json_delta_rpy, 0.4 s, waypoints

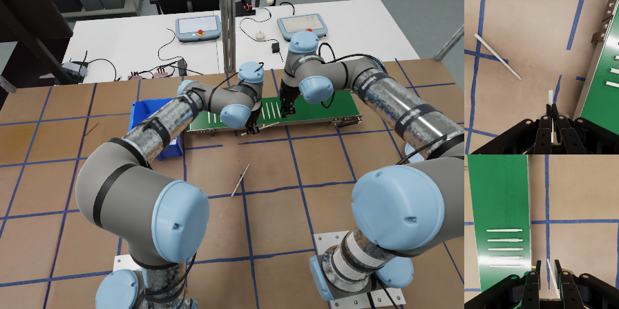R 563 -191 202, 0 0 -100, -100 0 0, 22. L 527 -49 147, 0 0 -100, 97 26 0, 5. Camera 9 54 946, 46 -3 -89, -10 -100 -2

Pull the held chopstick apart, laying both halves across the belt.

{"right": {"grip": 0.25}, "left": {"position": {"x": 37.2, "y": -40.4, "z": 50.3}, "rotation": {"roll": 0.0, "pitch": 0.0, "yaw": -15.2}, "grip": 0.00}}
